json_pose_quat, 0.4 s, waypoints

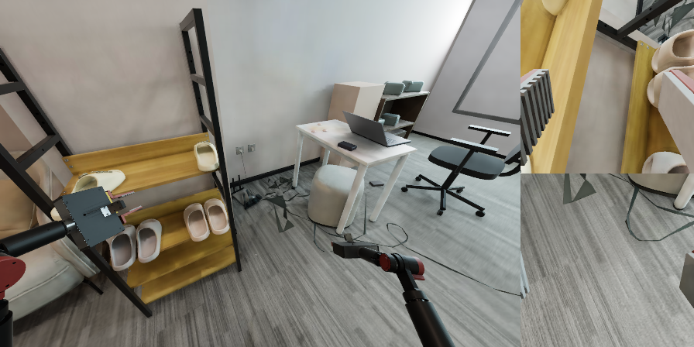R 597 -384 546, 71 1 -71, 0 -100 -2, 70. L 541 405 879, 89 -29 -34, -44 -39 -81, 47. Base. Camera 102 -3 1270, 83 -1 -55, -2 -100 -1
{"right": {"position": [0.597, -0.384, 0.546], "rotation": [0.008, -0.923, 0.002, -0.384], "gripper": 0.070}, "left": {"position": [0.541, 0.405, 0.879], "rotation": [0.204, -0.639, 0.513, -0.536], "gripper": 0.047}, "base": [0.000, 0.000, 0.000]}

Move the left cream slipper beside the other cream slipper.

{"left": {"position": [0.516, 0.539, 0.958], "rotation": [0.368, -0.585, 0.587, -0.422], "gripper": 0.048}}
